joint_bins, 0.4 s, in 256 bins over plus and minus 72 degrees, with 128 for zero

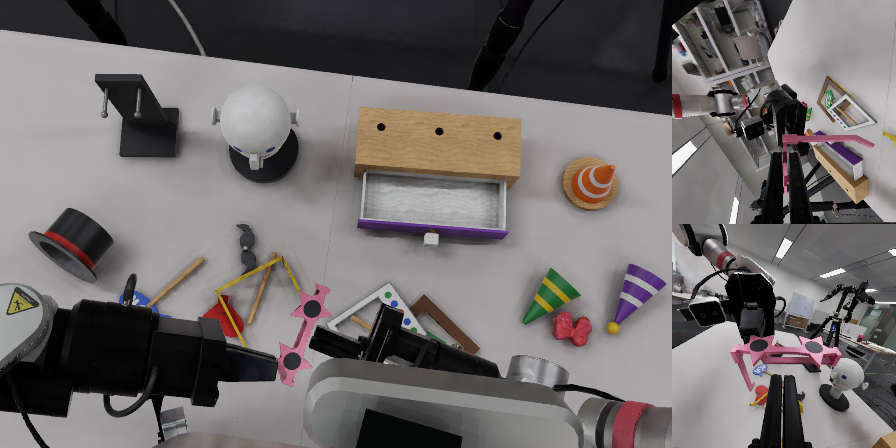R joints -41 -39 93 -76 143 56 70, 187 34 179, 23 97 9, 95 -24 22, 0. L joints 4 47 -22 -110 -64 -55 126, 149 89 219, 2 -95 -30, 29 29 -91, 4. Camera 129 11 934, 24 3 -97, 13 -99 0

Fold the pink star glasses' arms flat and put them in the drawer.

138 140 129 133 129 125 118 0 128 128 128 128 128 128 128 0
